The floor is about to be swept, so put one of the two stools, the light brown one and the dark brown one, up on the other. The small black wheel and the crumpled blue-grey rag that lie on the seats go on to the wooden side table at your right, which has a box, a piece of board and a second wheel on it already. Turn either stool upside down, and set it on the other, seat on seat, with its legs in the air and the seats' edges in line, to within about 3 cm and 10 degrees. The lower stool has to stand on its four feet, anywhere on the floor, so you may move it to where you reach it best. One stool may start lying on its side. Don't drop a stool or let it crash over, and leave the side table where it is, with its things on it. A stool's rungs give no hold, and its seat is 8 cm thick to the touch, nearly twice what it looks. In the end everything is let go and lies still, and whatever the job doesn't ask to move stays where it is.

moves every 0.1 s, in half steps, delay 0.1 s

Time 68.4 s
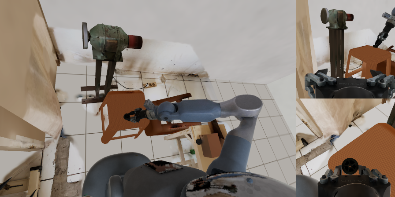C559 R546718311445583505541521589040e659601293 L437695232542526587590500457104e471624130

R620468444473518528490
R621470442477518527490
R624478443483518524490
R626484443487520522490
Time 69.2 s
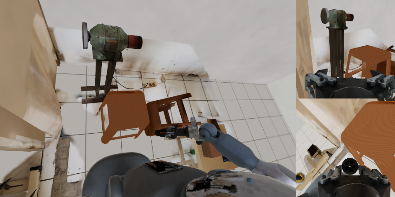C559 R596711285423564507549552569040e693616214 L437695232542526587590500457104e471624130

R625498437495528495490e452474333
R626500431495530491490e445444356
R621498422494532487490
R619496420494534485490
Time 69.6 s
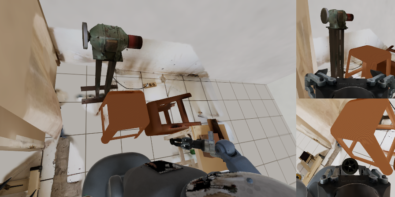C559 R621710272430568520566551555040e681613180 L437695232542526587590500457104e471624130

R616494418494536483490e411430391
R618496418493538481490e405434406
R618496416493536479490
R620496418495538476490
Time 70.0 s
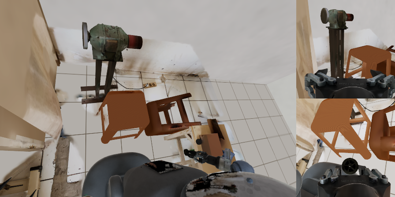C559 R644708256446577534583543534040e662601158 L437695232542526587590500457104e471624130

R627494425498534470490e394482433
R632494430500530468490e402500444
R633488454504524465490
R639488468503520463490
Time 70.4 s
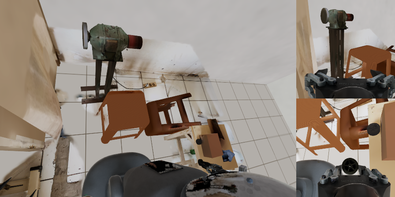C559 R670707242473586544596523515040e645598147 L437695232542526587590500457104e471624130

R620486480502514467490
R603488485502510471490e480524488
R572504493501506480490e489536489
R550522495502506488490
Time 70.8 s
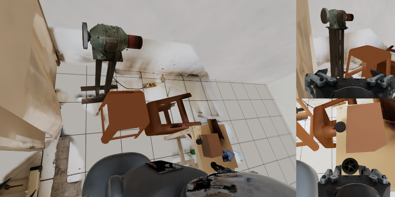C559 R691705240494588546600503508040e640601145 L437695232542526587590500457104e471624130

R526548497501504494490
R512568496
R502558498
R504542497
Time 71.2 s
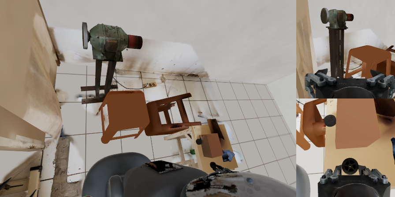C559 R694716240496588547600500507040e642607145 L437695232542526587590500457104e471624130

R504522497500500500527
R503508496500500500527
R503504496498502498524
R501502496498502498508
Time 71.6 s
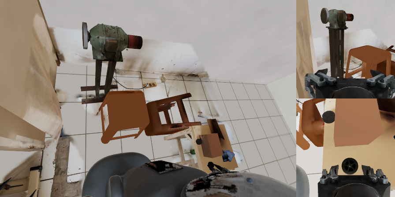C559 R694718240497588547600500506064e643609145 L437695232542526587590500457104e471624130

hold
R501502496e504492501
R501502496e504492501
hold
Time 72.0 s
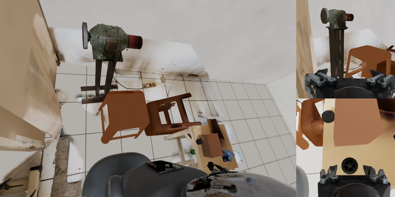C559 R694718239497588547600500506065e643608145 L437695232542526587590500457104e471624130

hold
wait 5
R500480500
R502462498
R501434494
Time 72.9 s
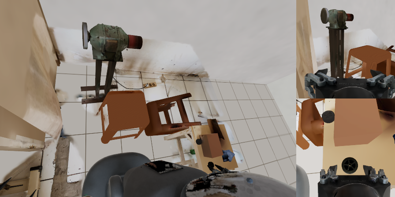C559 R694715239497588547600500506065e642605145 L437695232542526587590500457104e471624130

R499416492
R491430495500498502500
R480452499501496504500
R456482504501494510505e485502494
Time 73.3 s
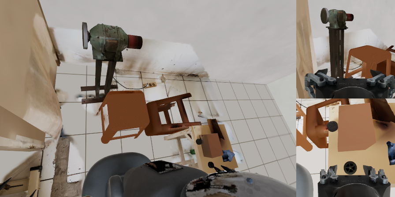C559 R692702238495588547600502507065e638600144 L437695232542526587590500457104e471624130

R437502508500492514505e491514495
R408520518503490520508
R386530521503488526506
R377536534507488525509
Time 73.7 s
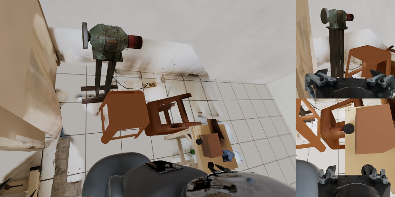C559 R675705240480586546598516513073e637602143 L437695232542526587590500457104e471624130

R379536546511490523507
R386544567516492518511
R398550580520494516508
R409558593524496511512e534572514
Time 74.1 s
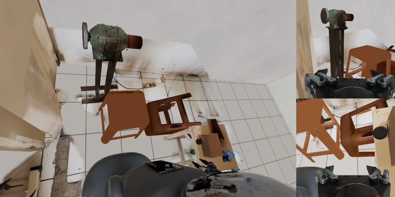C559 R652714252466577553594527521085e639612144 L437695232542526587590500457104e471624130

R424564597523500505509e539578521
R434570597519502504513
R443574602518502500509
R451576605518502496508
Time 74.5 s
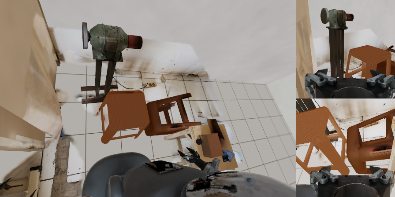C559 R639729273466569564594524524099e645631149 L437695232542526587590500457104e471624130

R453576605515502494504e521612552
R457576604513502492500e520608560
R457578604511502491500
R457578606509504489500
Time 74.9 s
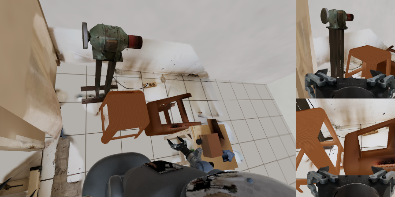C559 R631745294472565571596516524102e647654160 L437695232542526587590500457104e471624130

R457578606506502487500
R457580604504502485500
R459582604504502483500
R460574592502502484500
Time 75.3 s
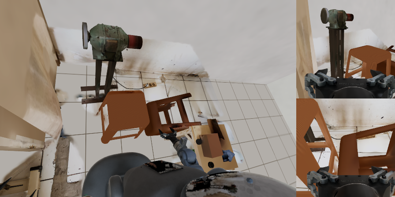C559 R623761315481565574597503523102e644673176 L437695232542526587590500457104e471624130

R466568577500502484500
R473550554498500488500e494540563
R481536537497500492500e505524550
R492518519
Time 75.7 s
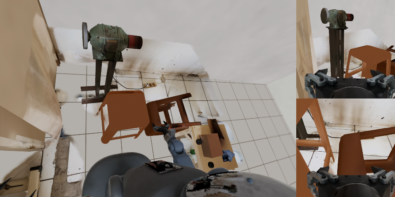C559 R618772327488567573597494522102e641684188 L437695232542526587590500457104e471624130

R495506509
hold
hold
hold
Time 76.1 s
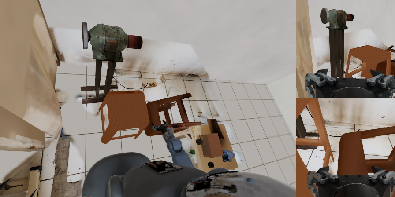C559 R617773328488567573597494522102e641686192 L437695232542526587590500457104e471624130

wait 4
R500512514
R498522529
R494534543
R490544550
R490546548
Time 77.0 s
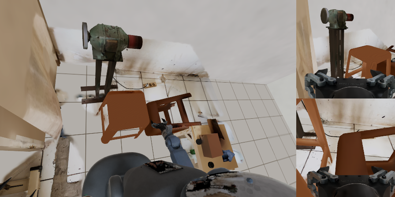C559 R617779336488567573597493522102e640689199 L437695232542526587590500457104e471624130

R492542543e497516557
R492532533e504510544
R499524524
R501512510500500500460
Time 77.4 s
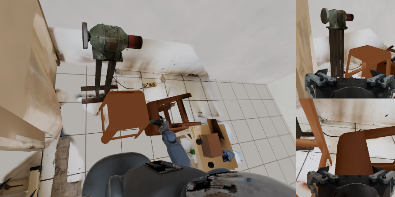C559 R615786343488567573597493522102e638692208 L437695232542526587590500457104e471624130

R500504502500500502460
R498500500502500502460
R498500500500500500460
R500500500500500500460
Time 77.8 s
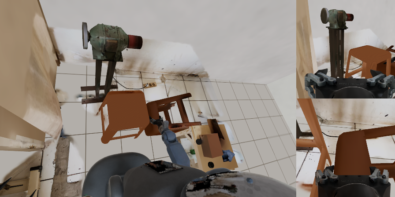C559 R615786344488567573597494522080e638692209 L437695232542526587590500457104e471624130

R500500500500500500460
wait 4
R500484500
R500470500
R501454504503496496490
